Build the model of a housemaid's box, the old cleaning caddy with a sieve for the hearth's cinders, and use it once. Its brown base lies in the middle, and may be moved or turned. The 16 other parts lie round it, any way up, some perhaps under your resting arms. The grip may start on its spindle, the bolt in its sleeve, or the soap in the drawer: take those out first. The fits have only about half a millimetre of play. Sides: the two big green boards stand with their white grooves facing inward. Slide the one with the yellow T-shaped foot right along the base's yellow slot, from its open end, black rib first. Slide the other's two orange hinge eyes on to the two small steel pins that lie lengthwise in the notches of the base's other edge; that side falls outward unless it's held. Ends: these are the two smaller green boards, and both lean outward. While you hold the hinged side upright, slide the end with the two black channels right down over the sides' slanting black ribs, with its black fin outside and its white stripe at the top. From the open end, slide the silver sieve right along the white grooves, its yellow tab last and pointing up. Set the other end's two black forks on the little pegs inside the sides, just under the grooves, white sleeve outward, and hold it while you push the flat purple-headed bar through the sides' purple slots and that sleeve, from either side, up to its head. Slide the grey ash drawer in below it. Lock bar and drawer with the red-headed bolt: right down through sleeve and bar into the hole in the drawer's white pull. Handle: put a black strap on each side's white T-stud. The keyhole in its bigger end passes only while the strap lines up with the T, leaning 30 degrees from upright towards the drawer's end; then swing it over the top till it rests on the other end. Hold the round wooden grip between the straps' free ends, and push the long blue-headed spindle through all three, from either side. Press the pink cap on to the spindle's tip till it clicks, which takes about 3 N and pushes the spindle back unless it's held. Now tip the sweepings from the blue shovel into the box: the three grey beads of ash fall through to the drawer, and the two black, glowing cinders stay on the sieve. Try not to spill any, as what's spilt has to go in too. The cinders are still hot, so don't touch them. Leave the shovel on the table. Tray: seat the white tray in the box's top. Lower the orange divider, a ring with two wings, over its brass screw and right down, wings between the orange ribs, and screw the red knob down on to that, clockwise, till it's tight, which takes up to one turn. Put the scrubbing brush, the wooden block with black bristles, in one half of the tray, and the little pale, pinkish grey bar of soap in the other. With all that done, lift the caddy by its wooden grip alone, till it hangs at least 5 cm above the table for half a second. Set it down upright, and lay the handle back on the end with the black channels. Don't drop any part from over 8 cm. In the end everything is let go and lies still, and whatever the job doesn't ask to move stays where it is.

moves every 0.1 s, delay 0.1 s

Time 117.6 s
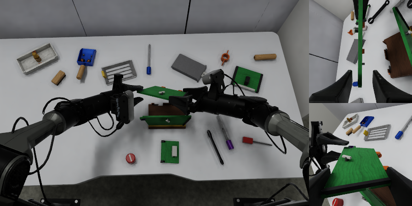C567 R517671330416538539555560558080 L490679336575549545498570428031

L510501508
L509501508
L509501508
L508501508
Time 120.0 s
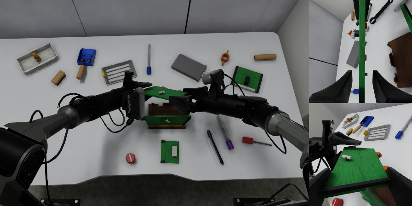C567 R517671330416538539555560558080 L497682340575548546498570429031

L500500500500500501469
L500499500500500500483
hold
hold
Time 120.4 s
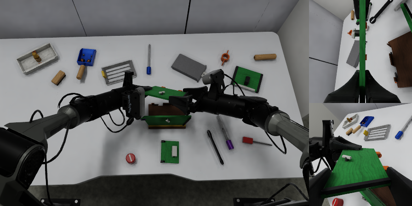C567 R517671330416538539555560558080 L497682341574549546498570429006

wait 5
R500500500500500500514
R500500500500500500514
R500500500500500500512
hold
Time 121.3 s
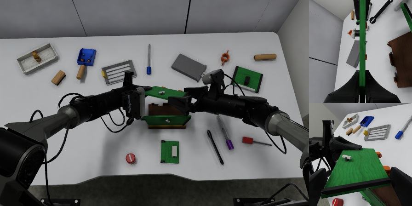C567 R517671330416538539555560558092 L497682341574549546498570429006

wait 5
R507497497
R512495495
R515495493
R510498493
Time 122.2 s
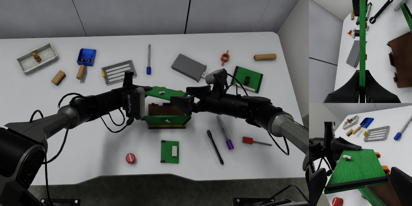C567 R519669330416537540555559559093 L497682340574549546498570429006

R508499494
R507499494
R508499495
R508499495
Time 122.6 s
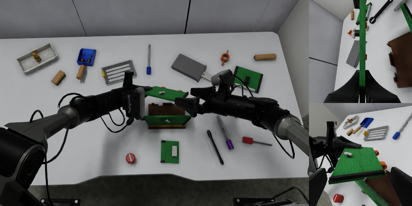C567 R522668328416537540554559559093 L497682340574549546498570429006

R508499495
R508499494
R506499495
R504501497
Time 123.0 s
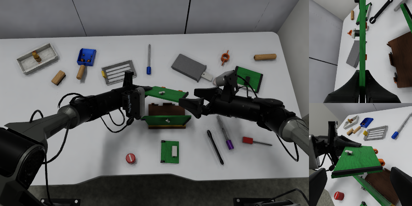C567 R525667327416537540554559559093 L497682340574549546498570429006

R502502498
R501502498
R500502498
R500502499
R500502499
R500502499
R500502499
R500502499
R500502499
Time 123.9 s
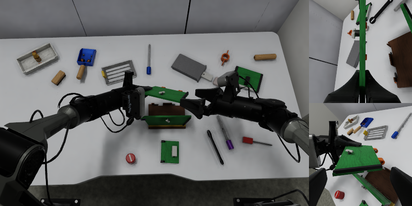C567 R525667327416537540554560559093 L497682340574549546498570429006

R500502499
R500502499
hold
hold
